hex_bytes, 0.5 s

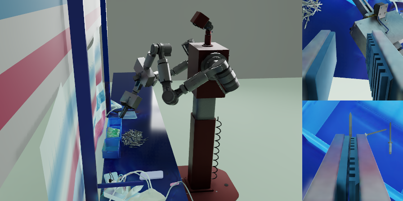R -195 778 1833, -49 78 -39, -62 0 78, 1. L -76 521 1670, -31 81 49, -44 -58 69, 20. Camera 866, 0 34 94, 100 0 0

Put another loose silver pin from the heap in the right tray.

72CA88AC27957C8864FFF800800800800800800BB5
